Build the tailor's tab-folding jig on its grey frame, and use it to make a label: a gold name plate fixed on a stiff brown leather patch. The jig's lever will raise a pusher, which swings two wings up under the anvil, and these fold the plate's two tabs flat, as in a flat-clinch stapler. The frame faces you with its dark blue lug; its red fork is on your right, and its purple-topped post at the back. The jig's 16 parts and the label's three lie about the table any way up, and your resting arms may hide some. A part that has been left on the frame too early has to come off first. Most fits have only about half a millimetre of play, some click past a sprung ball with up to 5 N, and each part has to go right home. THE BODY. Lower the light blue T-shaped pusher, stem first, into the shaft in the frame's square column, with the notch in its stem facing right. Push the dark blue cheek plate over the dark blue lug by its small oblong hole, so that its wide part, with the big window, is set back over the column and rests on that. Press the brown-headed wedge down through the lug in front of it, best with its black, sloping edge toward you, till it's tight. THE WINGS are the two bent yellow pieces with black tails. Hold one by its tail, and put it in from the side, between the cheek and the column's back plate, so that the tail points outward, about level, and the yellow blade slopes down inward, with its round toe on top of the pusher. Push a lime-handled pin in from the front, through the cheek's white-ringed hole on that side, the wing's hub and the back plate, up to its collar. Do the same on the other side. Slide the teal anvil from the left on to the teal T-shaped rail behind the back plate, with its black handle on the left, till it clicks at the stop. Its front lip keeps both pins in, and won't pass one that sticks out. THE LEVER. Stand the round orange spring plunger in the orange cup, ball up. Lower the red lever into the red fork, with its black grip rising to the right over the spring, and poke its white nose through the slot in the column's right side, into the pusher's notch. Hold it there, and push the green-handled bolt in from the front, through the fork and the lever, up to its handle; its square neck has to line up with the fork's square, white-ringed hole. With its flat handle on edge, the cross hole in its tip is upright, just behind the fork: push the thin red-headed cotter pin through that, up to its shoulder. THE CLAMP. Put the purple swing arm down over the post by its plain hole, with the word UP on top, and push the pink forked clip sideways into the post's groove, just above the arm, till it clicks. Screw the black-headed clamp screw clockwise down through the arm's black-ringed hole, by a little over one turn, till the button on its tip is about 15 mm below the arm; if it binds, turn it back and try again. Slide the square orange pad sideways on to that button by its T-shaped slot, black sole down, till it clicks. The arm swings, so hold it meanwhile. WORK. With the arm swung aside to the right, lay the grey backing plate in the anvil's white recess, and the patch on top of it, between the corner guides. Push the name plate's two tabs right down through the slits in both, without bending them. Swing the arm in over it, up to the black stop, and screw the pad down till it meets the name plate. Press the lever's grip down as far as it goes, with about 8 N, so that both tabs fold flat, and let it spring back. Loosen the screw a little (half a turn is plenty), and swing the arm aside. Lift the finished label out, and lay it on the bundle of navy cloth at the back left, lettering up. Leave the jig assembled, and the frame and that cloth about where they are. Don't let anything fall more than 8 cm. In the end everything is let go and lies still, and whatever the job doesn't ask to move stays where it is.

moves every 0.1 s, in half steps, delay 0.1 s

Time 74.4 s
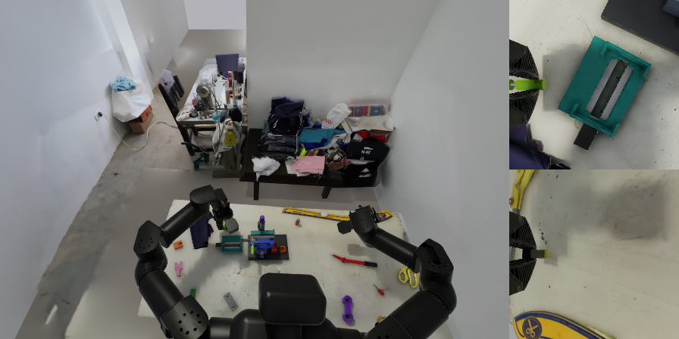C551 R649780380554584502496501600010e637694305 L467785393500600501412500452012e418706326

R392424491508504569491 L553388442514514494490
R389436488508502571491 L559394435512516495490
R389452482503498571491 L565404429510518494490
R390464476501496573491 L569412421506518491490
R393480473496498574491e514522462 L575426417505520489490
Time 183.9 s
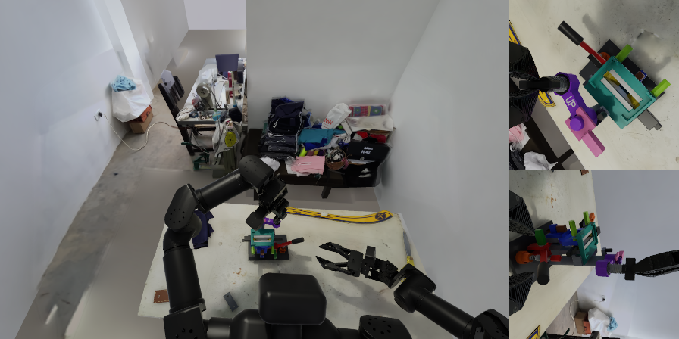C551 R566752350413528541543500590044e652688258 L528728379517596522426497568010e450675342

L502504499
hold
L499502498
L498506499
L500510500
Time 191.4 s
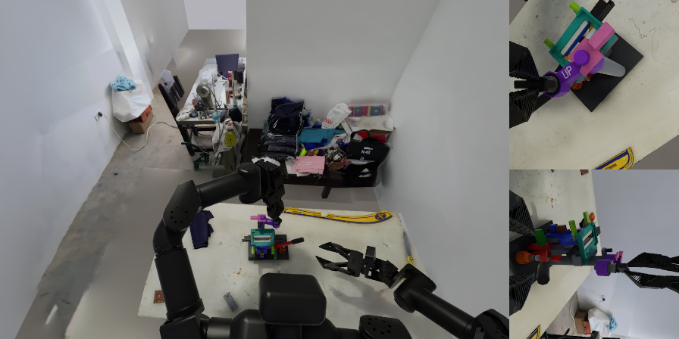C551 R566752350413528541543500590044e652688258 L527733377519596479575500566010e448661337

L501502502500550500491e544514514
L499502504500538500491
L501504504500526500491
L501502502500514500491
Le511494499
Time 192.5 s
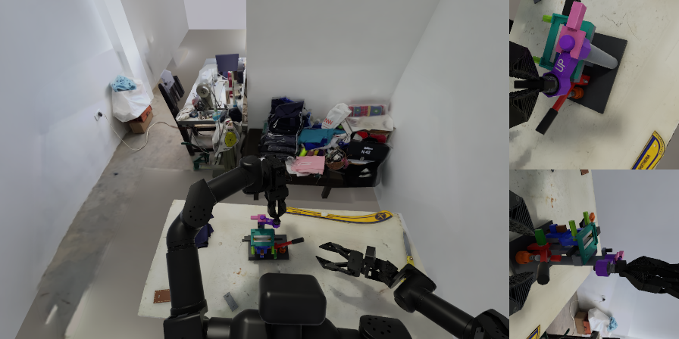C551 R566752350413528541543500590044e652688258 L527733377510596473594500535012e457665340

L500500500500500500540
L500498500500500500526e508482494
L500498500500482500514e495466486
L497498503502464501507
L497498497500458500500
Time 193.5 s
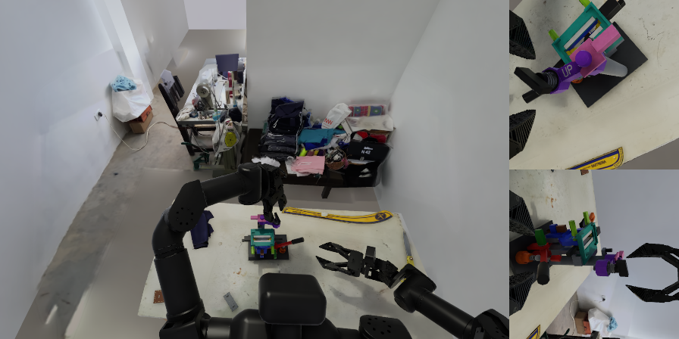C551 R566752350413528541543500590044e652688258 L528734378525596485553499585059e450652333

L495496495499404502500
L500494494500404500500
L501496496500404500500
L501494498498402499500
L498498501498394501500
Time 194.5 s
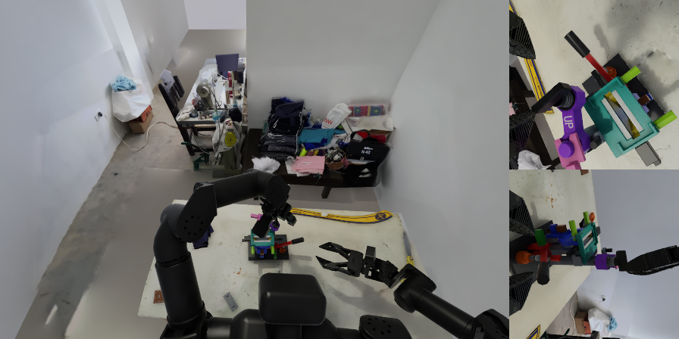C551 R566752350413528541543500590044e652688258 L533732379519595526413504549059e457638324

L453510489490374508500
L468514479490404506500
L483504493498448506500e510516515
L492500500499468504500e493528525
L500508492494482498460
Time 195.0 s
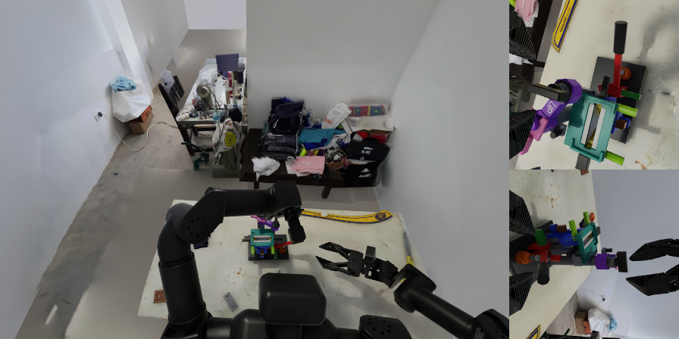C551 R566752350413528541543500590044e652688258 L526732380491595529405500470059e460638324

L498506493498494499460
L494502500500496500460
L492502500498498501467
L494500500498498501478
L501502498498498499489
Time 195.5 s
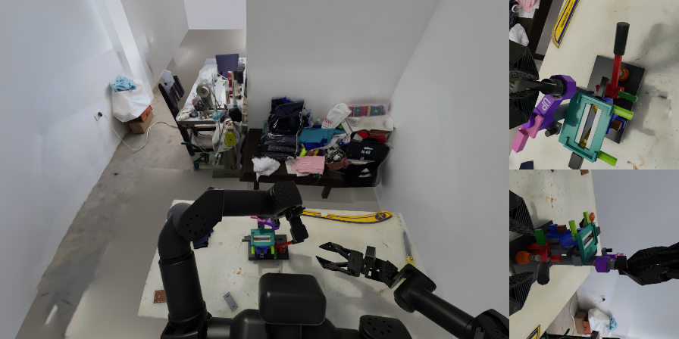C551 R566752350413528541543500590044e652688258 L526733379490596527406500466012e459640326

L501502496498498499489
L501502496498498499490
L501502496
L499502496
L499502496
L501502496
L501502496
L499502496
L499502496
L501502496
L499502489498520499490
L499502481498542499490
L499502487498556499490
L502502494498564499490e449540521
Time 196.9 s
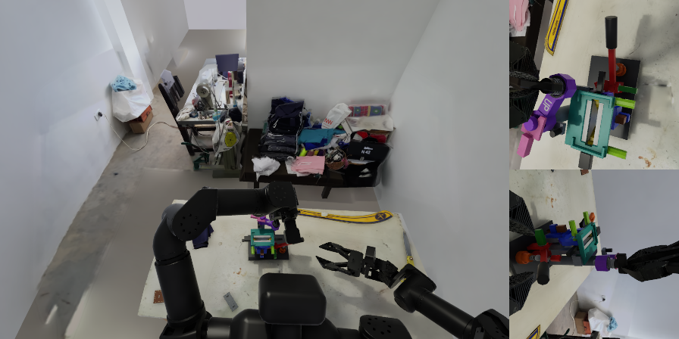C551 R566752350413528541543500590044e652688258 L526733378496596529401499488010e455641327

L502504501497564497490e453552529
L503504503495564496490
L501504504496564499491
L500502506498564499491
L500502506498562499491
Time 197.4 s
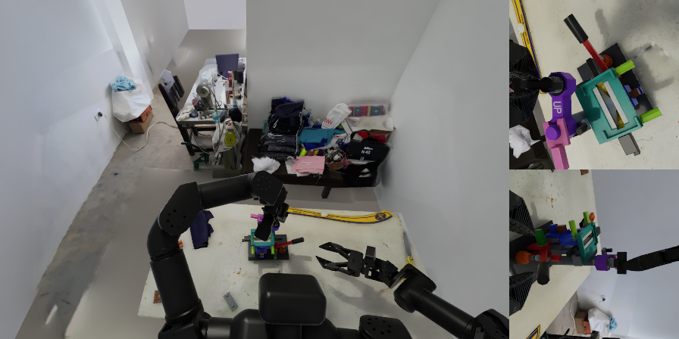C551 R566752350413528541543500590044e652688258 L527733378514596525414500551010e448651332

L500502508498562499491e508556531
L498504506500564500491e511568536
L498506508498564499491
L496504505498564499491
L495506505500570500491
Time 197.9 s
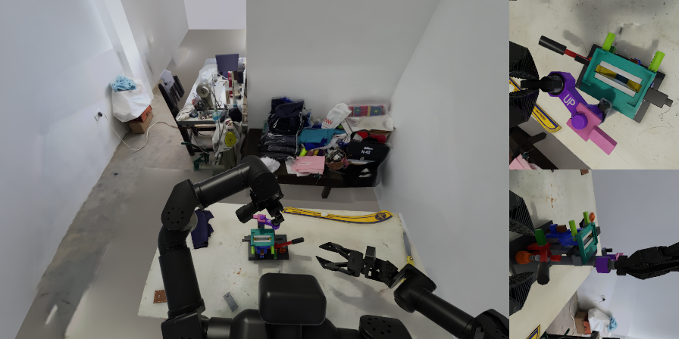C551 R566752350413528541543500590044e652688258 L529733378527596512457501590010e449662338

L492504500499582502491
L488504497501596504491e463456475
L483502487500610508491e466456474
L478504473501620511491e472470482
L473504470501618513491e482486491
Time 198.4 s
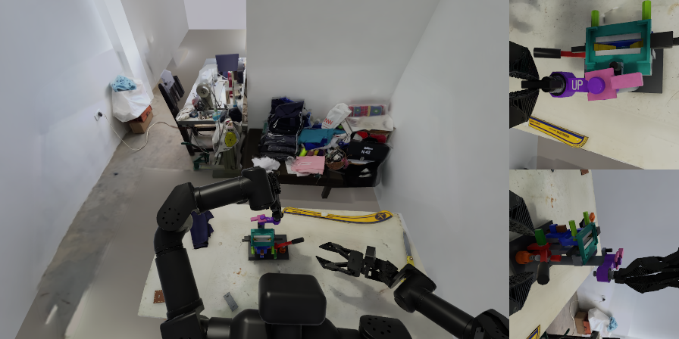C551 R566752350413528541543500590044e652688258 L531734381533594499505499600010e446664338

L472506480501604511491
L478506498500582506491
L488510505499566502491
L492510506499560502491
L492508506499558502491e544512512
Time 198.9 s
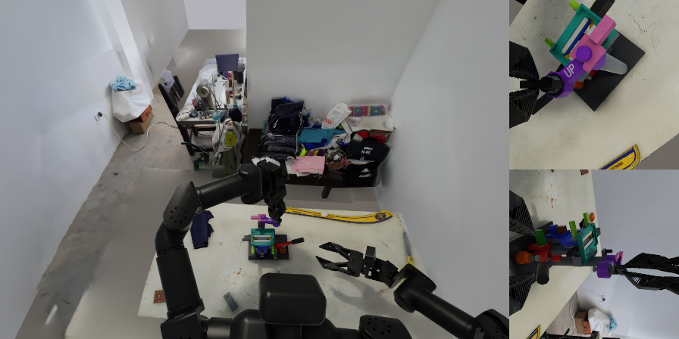C551 R566752350413528541543500590044e652688258 L528733376519596478578499562010e448666339

L494508507500544500491e543502508
L494506507499532502491
L495504503499516502491
L496506501
L496504501
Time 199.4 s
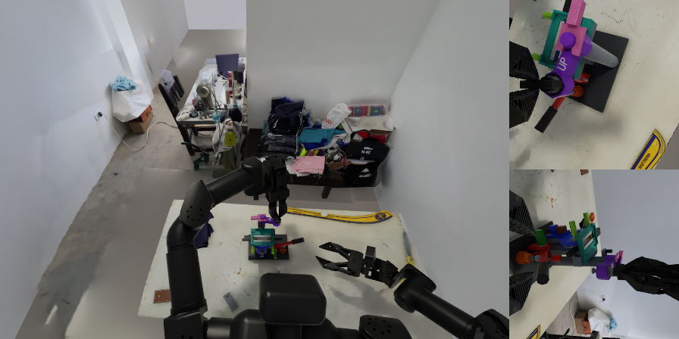C551 R566752350413528541543500590044e652688258 L528734377511596474594499535010e456668341

L496504501
L496504501
L496504501
L496504501
L496502501
L498502501500500500517
L500500500500500500517
L500500500500500500514
L504496499500500500506e512476493
L503478505e517468492
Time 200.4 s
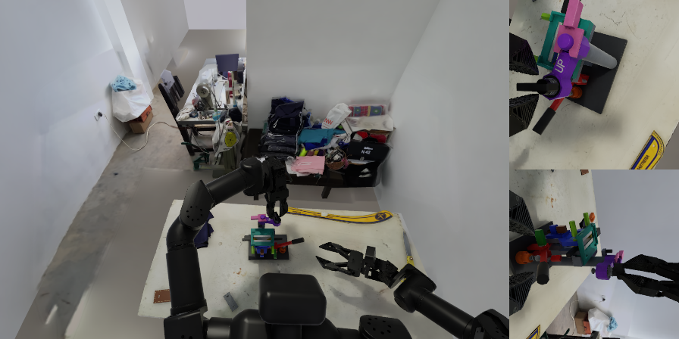C551 R566752350413528541543500590044e652688258 L527735377510596473594500535024e455667341

L496458514
L471444507505486504520
L449440496508472508520
L409466492510460517515e434412445
L381500488511450522506e431414435
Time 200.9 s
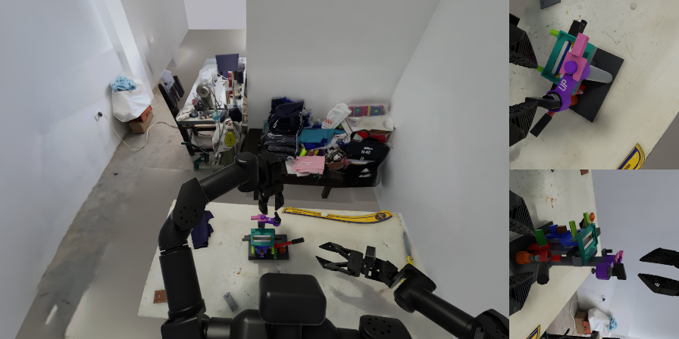C551 R566752350413528541543500590044e652688258 L519726378508597478587504549041e451658336

L362526496509446527500
L370534498510446525500
L377548502508446525500
L380554507507446527500
L384564508505446526500e506486491
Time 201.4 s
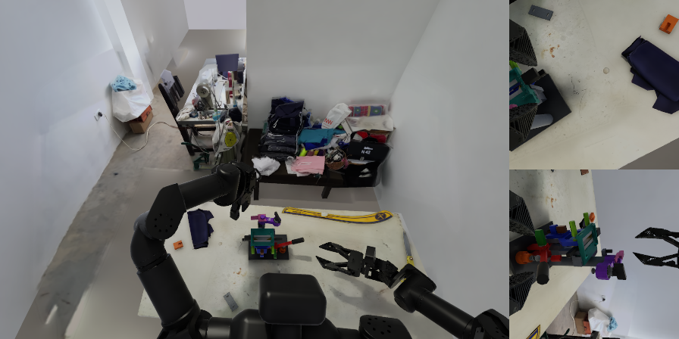C551 R566752350413528541543500590044e652688258 L485735379493599487549514586044e438646325

L388568507505446526500e515496504
L387572511505446528500
L395580506503448526500
L396586503503450526500
L397588499503452528500
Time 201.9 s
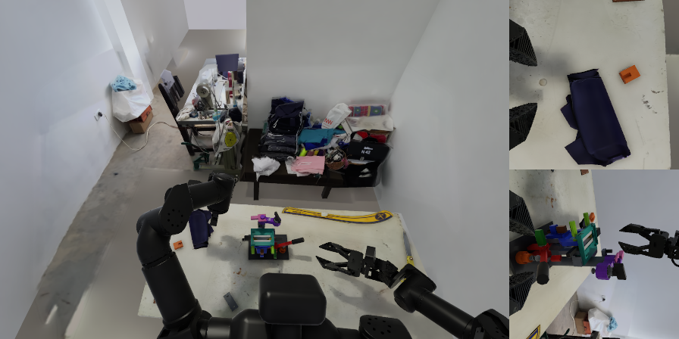C551 R566752350413528541543500590044e652688258 L456754383476596485498515599044e440649328

L397588489503460528500
L398590480505466526500
L406582472504472522500
L414574466503478519500
L438556470504484516500
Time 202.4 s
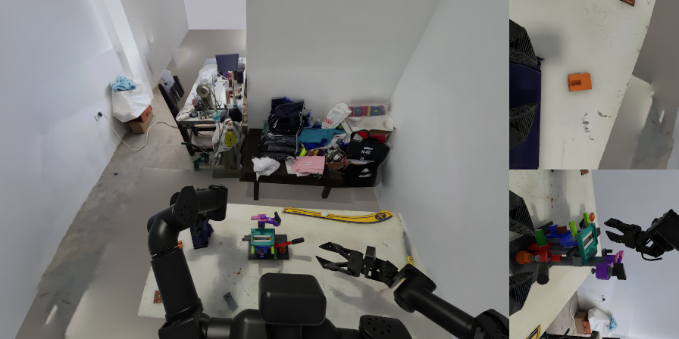C551 R566752350413528541543500590044e652688258 L428774380459589481464504593044e441663336

L460542472503488511500
L487522486501494504500
L504508495
L508500502
L508500502
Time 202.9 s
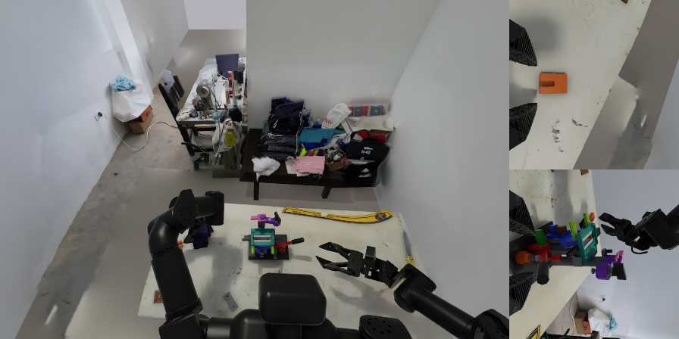C551 R566752350413528541543500590044e652688258 L420781376454586479457500590044e439669337

L508500502
L506500502
L506500502
hold
hold
hold
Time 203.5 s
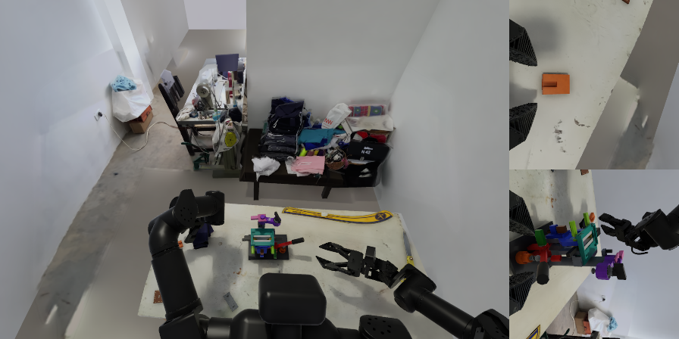C551 R566752350413528541543500590044e652688258 L421781376455587479458500591044e439670337

hold
L491520495
L480538490
L476548483
L475546485
L482532489
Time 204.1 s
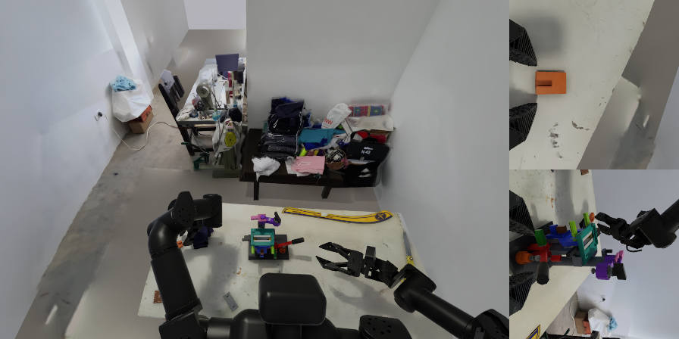C551 R566752350413528541543500590044e652688258 L418788375455587479458500591044e437673338

L488520491
L491512495
L495510496
L496506499500500500460
L496502499500500500460
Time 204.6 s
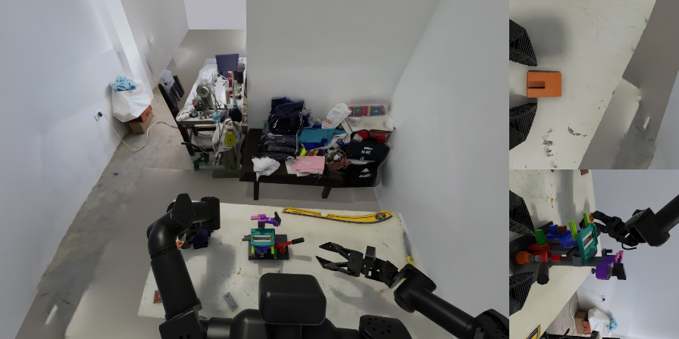C551 R566752350413528541543500590044e652688258 L416792373455587479457500591040e436676338

L496502499500500500465
L498502499499500502471
L498500499499500502471
L498500499500500500471
hold
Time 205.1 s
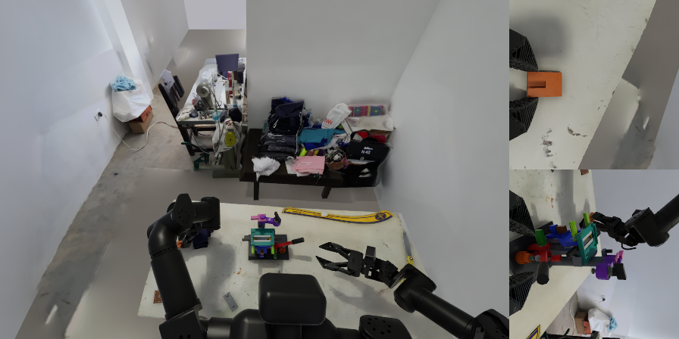C551 R566752350413528541543500590044e652687258 L416792373455587479457500590029e436676338

hold
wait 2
R485488477489498493500 L508474494501498496490
R471476453479494486500 L516446488502494492490
R444458454480490482500 L549434466505480474490
R427458463481492478500 L582436444509468459490
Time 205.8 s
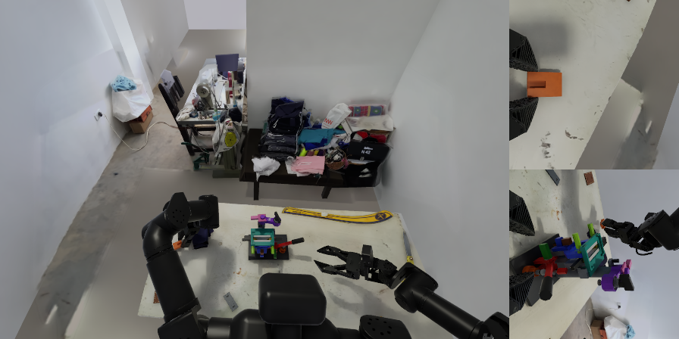C551 R562751344415539535541508591044e651684255 L418786370461589477454502589029e432672335

R410464467488490474500 L597436441506460454490
R401472467493486471500 L606436446502458455490
R402478463497484474500 L606442454499454456490
R411482463502484476500 L607444457495450457490
R431486471503486480500 L600448467494450463490e470490465
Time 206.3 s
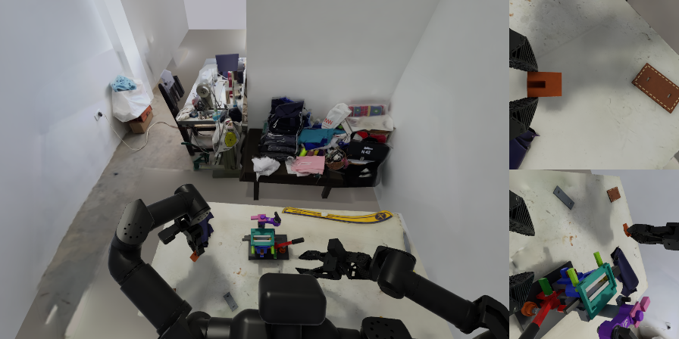C551 R542747334426563523538510592044e652686265 L444772354508595471428526564030e414665320

R448482479504488485500 L594452476492450469490e481486472
R473488493504494493500 L579456484490450476490
R485490500 L576460488487450478490
Re498508508 L577462490484448481490
L578464488481446485490
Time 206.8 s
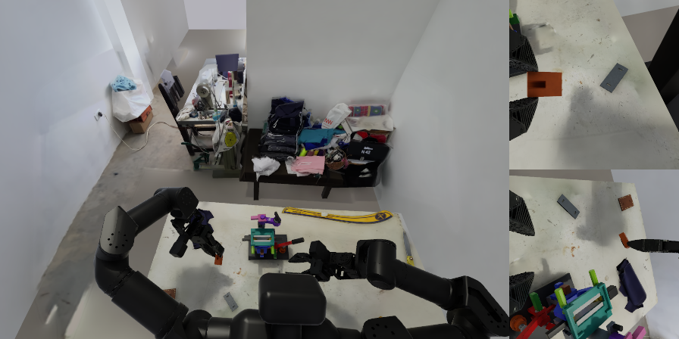C551 R533745331431569520533505594044e649692280 L469760348546585475417551522030e408663313

L580464489476442489490
L584462490471440492490
L580470489465440499490e488484470
L578476486460440502490e485494473
L584480480456444502490
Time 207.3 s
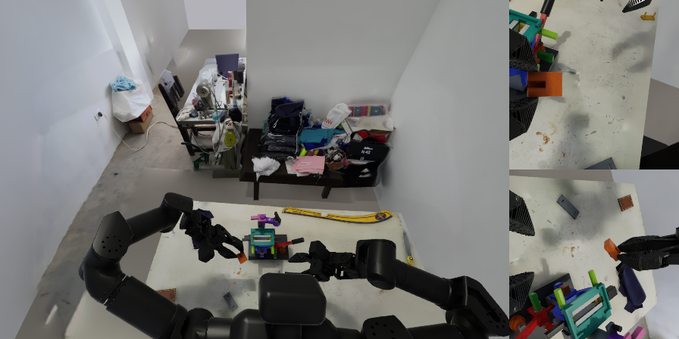C551 R533745331431569520533505594044e649692280 L492751347563576486426555461030e407656307

L582486475452450508490
L577500467449456513490e531482525
L577510461444460516490e531498538
L580514458447466510490
L572524457453472512490
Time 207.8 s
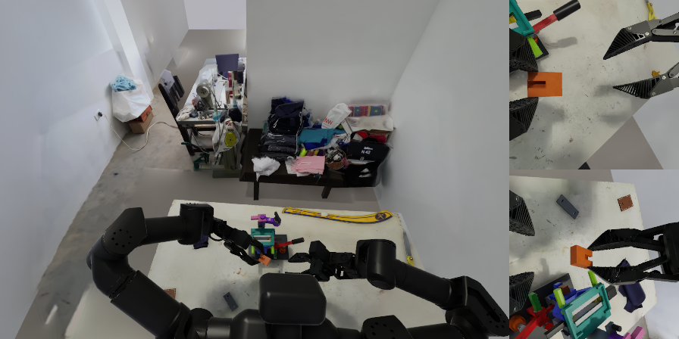C551 R533745331431569520533506594044e649693280 L512750340564574481453518413030e414651311

L553520467464478509490
L538512473476486506490e528506528
L522504487487492503490e508508515
L510500492
hold
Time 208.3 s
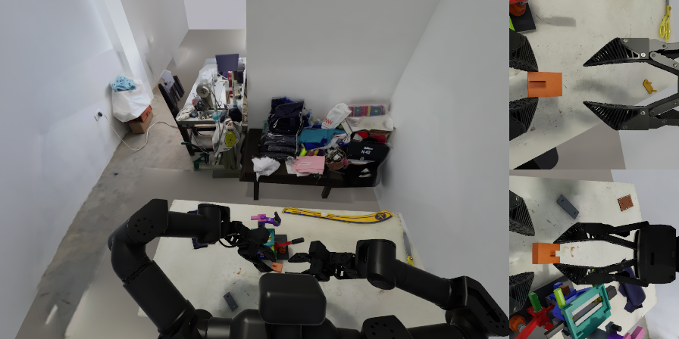C551 R533745331431569520533506594044e649693281 L522753334564572473467494406030e423650320

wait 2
R489516503
R476532506
R468536502
R468532502
R477522502
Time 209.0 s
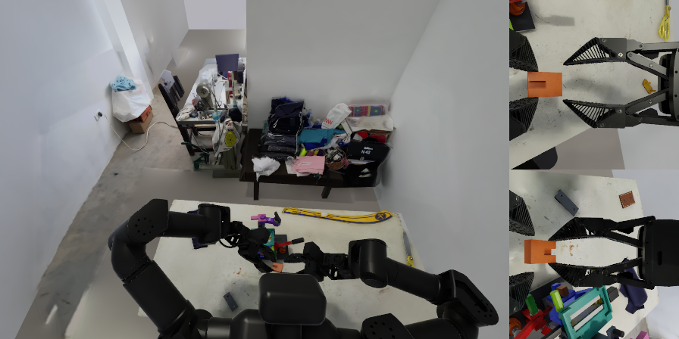C551 R529750332431569521533505594044e647697286 L522753334564572473467493406030e423650320

R485512500
R496506501500500500460
R500502500500500500460
R500502500500500500466
R500502500500500500472
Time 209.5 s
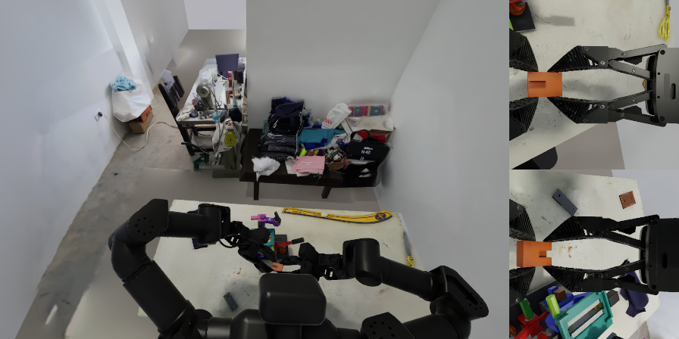C551 R526753332431569520532505594030e645700289 L522753334564572473467493406030e423650320

R500500500500500500472
R500500500500500500472
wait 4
L500500500500500500514
L499498502500500500511
L499498502500500500509
hold
L488488507
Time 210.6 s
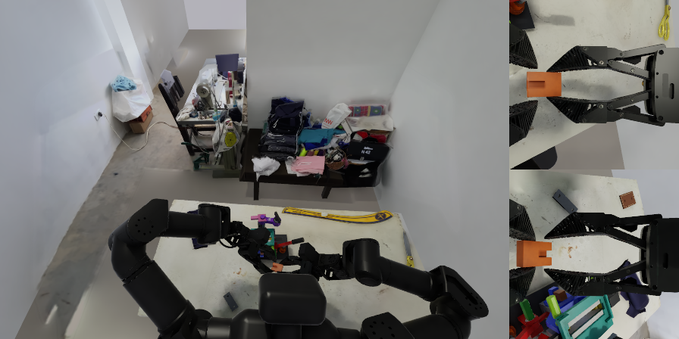C551 R526753332431569520532506594030e646700288 L522753334564572472467493406039e423650319

L478476511
R522494525501494504490 L471466523501504496500
R545488549504490509490 L467460528500508492500
R570484584507492512490 L482472528494522476500
R578480594506488516490 L499484520490536460500
